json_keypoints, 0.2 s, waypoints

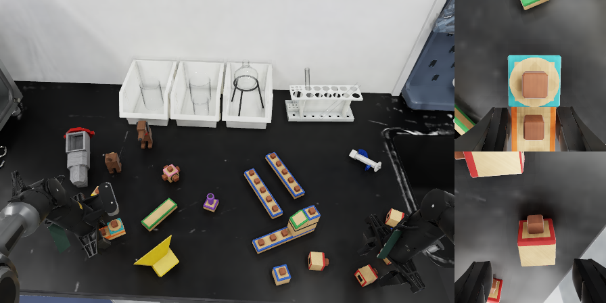R 289 -282 62, -9 27 -96, -92 -39 -3, 55. L 338 338 46, 15 -20 -97, -87 -49 -3, 31. Camera -1 24 766, 65 3 -76, 5 -100 0
{"right": {"points": [299.1, -313.9, 177.0, 323.4, -267.0, 62.8, 254.3, -296.6, 60.8]}, "left": {"points": [320.4, 361.0, 162.0, 316.2, 325.0, 44.8, 360.4, 350.1, 46.5]}}

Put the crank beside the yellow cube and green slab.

{"right": {"points": [299.0, -314.0, 176.9, 323.6, -267.0, 62.9, 254.1, -296.6, 60.7]}, "left": {"points": [319.7, 358.3, 145.2, 324.9, 325.0, 29.6, 342.2, 335.0, 29.2]}}
